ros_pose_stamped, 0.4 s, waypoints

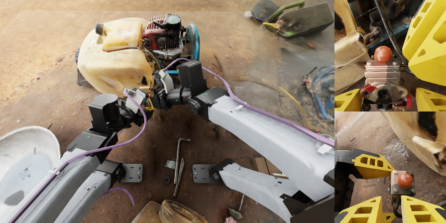R 276 59 170, 20 84 -50, 74 -46 -48, 15. L 270 96 134, 71 -49 -51, -59 -81 -3, 51. Camera 57 2 557, 39 0 -92, 1 -100 0
right_pose: {position: {x: 0.2764, y: 0.0592, z: 0.1696}, orientation: {x: -0.807, y: -0.317, z: -0.283, w: 0.410}}
right_gripper: {position: 0.0149}
left_pose: {position: {x: 0.2699, y: 0.0955, z: 0.1336}, orientation: {x: 0.823, y: -0.274, z: 0.477, w: 0.141}}
left_gripper: {position: 0.0511}

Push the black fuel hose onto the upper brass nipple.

right_pose: {position: {x: 0.2675, y: 0.0236, z: 0.1752}, orientation: {x: -0.820, y: -0.309, z: -0.267, w: 0.401}}
right_gripper: {position: 0.0136}
left_pose: {position: {x: 0.2734, y: 0.0980, z: 0.1390}, orientation: {x: 0.819, y: -0.270, z: 0.488, w: 0.133}}
left_gripper: {position: 0.0405}
